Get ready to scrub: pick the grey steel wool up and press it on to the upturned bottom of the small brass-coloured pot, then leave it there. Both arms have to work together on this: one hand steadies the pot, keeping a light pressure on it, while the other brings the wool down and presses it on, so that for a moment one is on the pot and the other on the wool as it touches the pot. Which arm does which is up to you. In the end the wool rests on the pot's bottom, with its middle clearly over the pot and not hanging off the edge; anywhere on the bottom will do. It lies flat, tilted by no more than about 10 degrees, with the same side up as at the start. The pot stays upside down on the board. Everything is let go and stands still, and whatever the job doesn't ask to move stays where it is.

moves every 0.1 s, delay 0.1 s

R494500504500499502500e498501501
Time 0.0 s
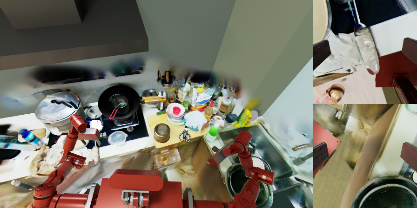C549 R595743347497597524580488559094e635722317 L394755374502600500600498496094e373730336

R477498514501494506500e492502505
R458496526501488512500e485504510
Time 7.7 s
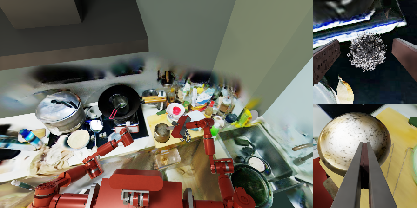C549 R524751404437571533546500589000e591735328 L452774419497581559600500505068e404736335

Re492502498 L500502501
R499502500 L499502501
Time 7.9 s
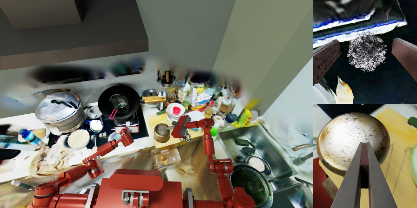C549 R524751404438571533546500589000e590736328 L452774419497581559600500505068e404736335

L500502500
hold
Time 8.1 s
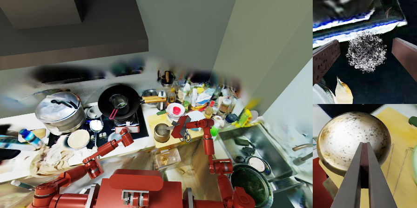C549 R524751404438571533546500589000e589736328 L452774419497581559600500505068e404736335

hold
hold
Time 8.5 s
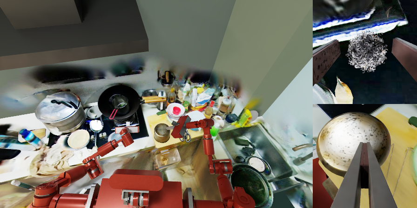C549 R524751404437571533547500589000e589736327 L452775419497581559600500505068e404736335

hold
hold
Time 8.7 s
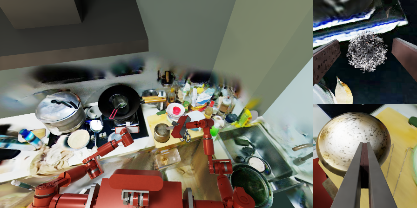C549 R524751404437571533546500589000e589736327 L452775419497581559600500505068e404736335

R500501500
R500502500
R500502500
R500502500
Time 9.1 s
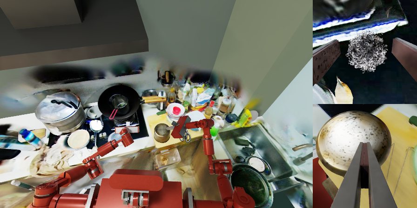C549 R524752404437571532546500589000e589736327 L452775419497581559600500505068e404736335

R500503500
R500503500
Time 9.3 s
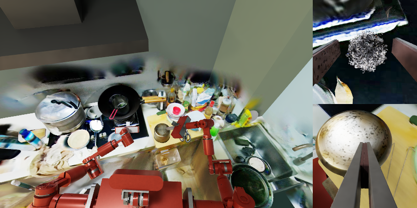C549 R524752404437571532546500589000e589736327 L452775419497581559600500505068e404736335

R500502500
R500502500
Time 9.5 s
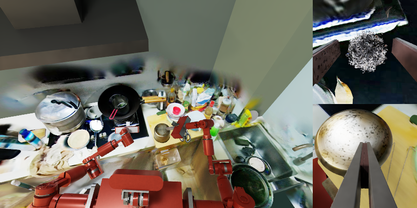C549 R524753404437571532546500589000e589736327 L452775419497581559600500505068e404736335

R500503500
R500500500
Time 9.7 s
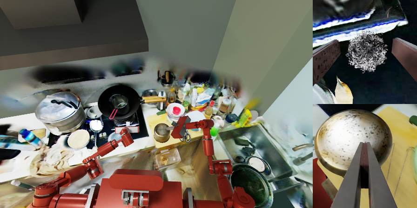C549 R524753404437571533547500589000e589737327 L452775419497581559600500505068e404736335

R500500500
hold
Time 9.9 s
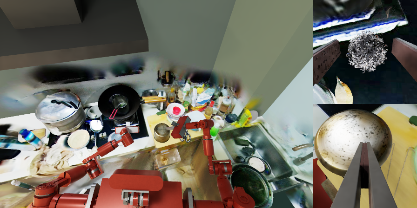C549 R524753404437570533547500589000e589737327 L452775419497581559600500505068e404736335

hold
L500502501
L501504502
L501503501500500500460
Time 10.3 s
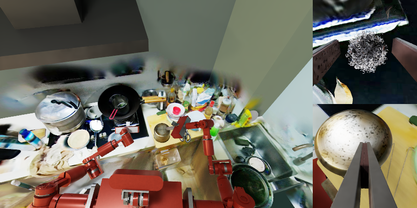C549 R524753404437571533547500589000e589737327 L452775420497581559600500505068e404736335

L500501500500500500460
L500500500500500500471
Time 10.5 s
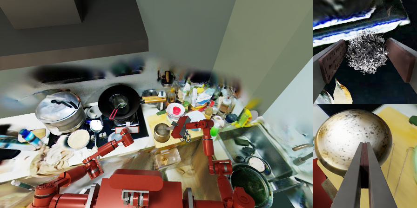C549 R524753404437571533547500589000e589737327 L452776420497581559600500505043e404736335

L500500500500500500489
L500500500500500500492
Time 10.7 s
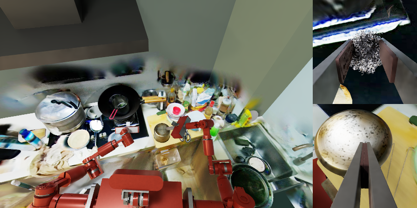C549 R524753404437571533547500589000e589737327 L452776420497581559600500505031e404736335

L500500500500500500492
L500500500500500500492
L504490499500503500490
L507481499500505500490
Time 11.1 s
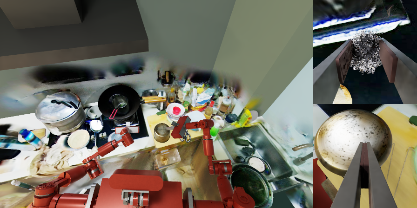C549 R524753404437571533547500589000e589737327 L452776419497581559600500505031e404736335

L516472497500507500490
L524465495500509500490
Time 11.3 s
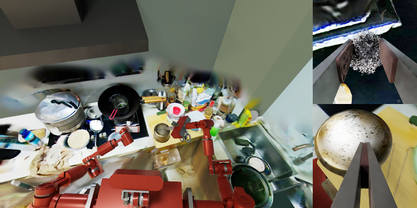C549 R524753404437571533547500589000e589737327 L454771419500581559600500500031e404734337

L531461494500511500490
L535460493500511500490
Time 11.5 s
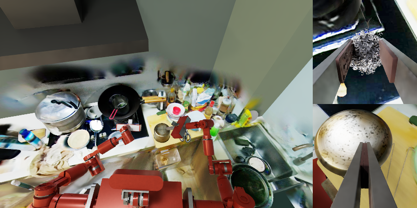C549 R524753404437571533547500589000e589737327 L460763418504581559600500493031e407731339

L535462494500511500490
L532466494500510500490
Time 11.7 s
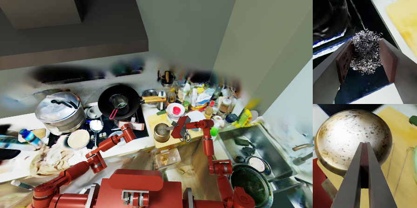C549 R524753404437571533547500589000e589737327 L467755416509581558599500485031e410726341

L524473495501507500490
L519480496501506500490e504483509
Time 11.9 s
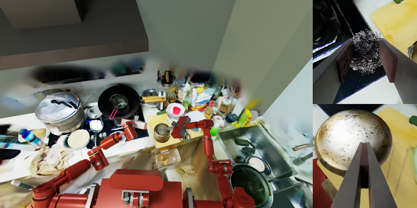C549 R524753404437571533547500589000e589737327 L474748414513581558597500478031e414722343

L510490498500503500490e499488506
L502497500
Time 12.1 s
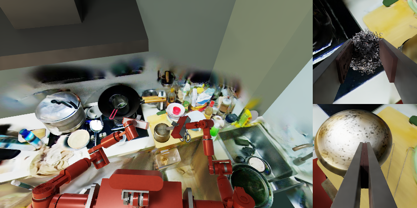C549 R524753404437571533547500589000e589737327 L477744413515581557596500474031e415719344

hold
hold
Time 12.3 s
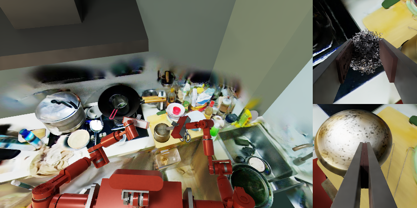C549 R524753404437571533547500589000e589737327 L477744413515580557596500474031e415718345

hold
L505501499499503500490e500499500
L518504497499511501490e502496502
L533507495498519502490e504491503
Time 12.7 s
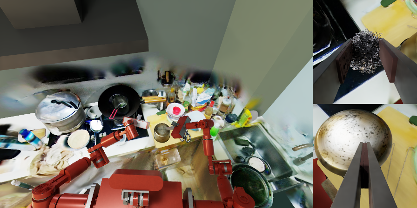C549 R524753404437571533547500589000e589737327 L479745413517581556595501470031e415718345

L544509493498524502490e506486505
L551508489498528501490e507484505
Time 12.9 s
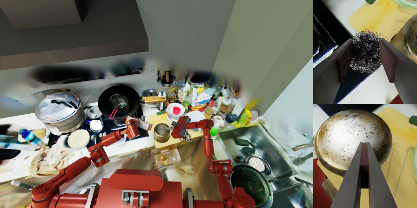C549 R524753404437571533547500589000e589737327 L487747411525582551589502454031e415716346

L552506487499528499490e508484505
L547503488500525498490e507484504
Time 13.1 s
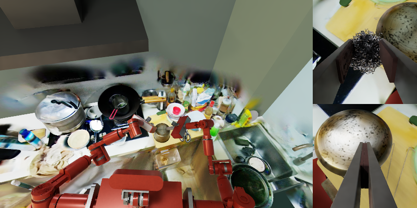C549 R524753404437571533547500589000e589737327 L498749409535583544577502436031e417712347

L539500490501521497490e507485504
L530498492501516497490e505489503
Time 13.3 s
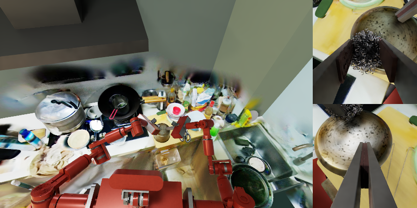C549 R524753404437571533547500589000e589737327 L508749406543582537564501423031e418709348

L517498496501509498490e504493501
L506499499500503499490e502497500
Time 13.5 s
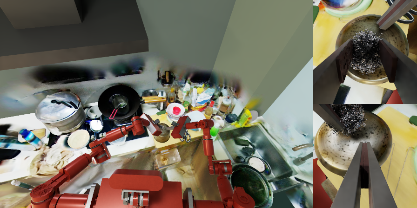C549 R524753404437571533547500589000e589737327 L513749404549581533556500417031e419707348

hold
hold
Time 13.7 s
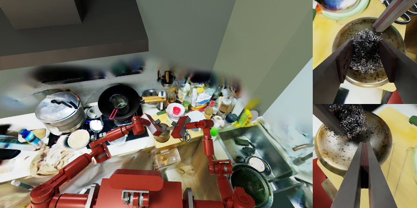C549 R524753404437571533547500589000e589737327 L514749404549581532554500416031e420707348

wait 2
L501501500
L501502500
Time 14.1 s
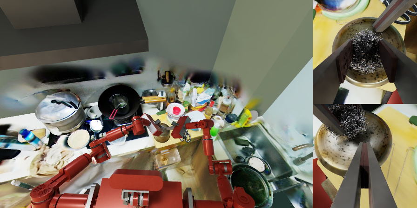C549 R524753404437571533547500589000e589737327 L514749404549581532554500416031e420707348

L500502500
L500502500
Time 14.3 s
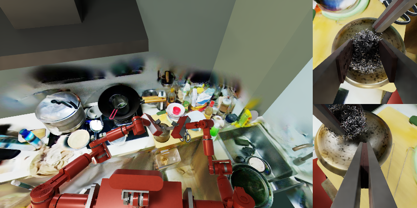C549 R524753404437571533547500589000e589737327 L514749404550581532554500416031e420707348

L500502500e505508496
L500503500e505509495
L500504499
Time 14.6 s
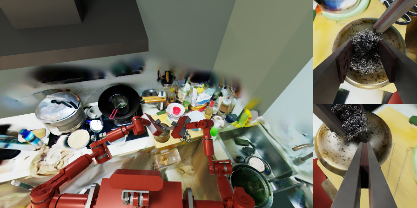C549 R524753404437571533547500589000e589737327 L514749404550581532554500416031e421708347

L500503500
L500502500
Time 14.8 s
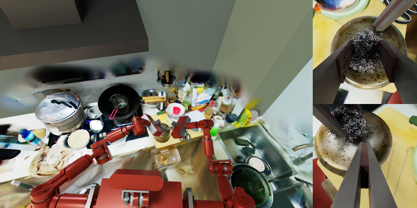C549 R524753404437571533547500589000e589737327 L514750404550581532554500416031e421709347

L500502500
L500503500
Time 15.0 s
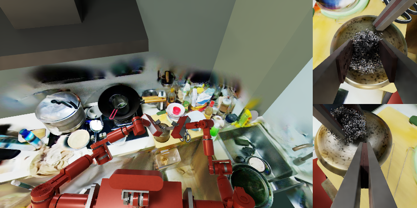C549 R524753404437571533547500589000e589737327 L514751404550581532554500416031e421709347

L500503500
L500503500
